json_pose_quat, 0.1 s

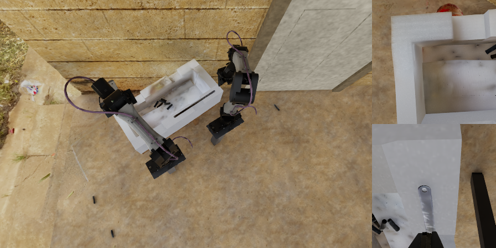R 177 -280 580, 4 34 -94, -100 0 -5, 0. L 276 251 759, 47 -1 -88, -2 -100 1, 90. Camera -211 201 1585, 27 -17 -95, -54 -84 0
{"right": {"position": [0.177, -0.280, 0.580], "rotation": [0.138, -0.700, 0.692, 0.106], "gripper": 0.000}, "left": {"position": [0.276, 0.251, 0.759], "rotation": [0.005, 0.970, -0.008, 0.243], "gripper": 0.090}}

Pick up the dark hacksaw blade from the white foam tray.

{"right": {"position": [0.177, -0.278, 0.580], "rotation": [0.137, -0.702, 0.691, 0.106]}}
